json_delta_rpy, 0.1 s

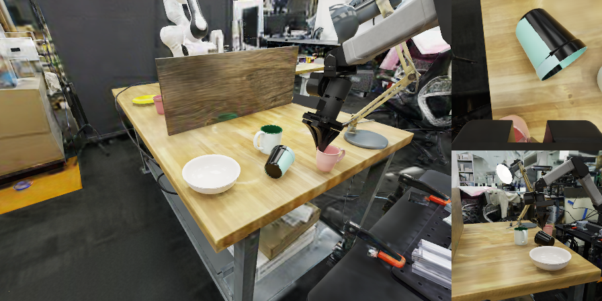R 393 -56 58, 0 43 -90, 98 -19 -10, 5. Camera 94 503 387, 71 -50 -50, -58 -81 -2

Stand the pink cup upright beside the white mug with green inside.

{"arm": {"position": {"x": 8.2, "y": -4.9, "z": 8.7}, "rotation": {"roll": 0.1, "pitch": -0.3, "yaw": -6.9}, "grip": 0.00}}
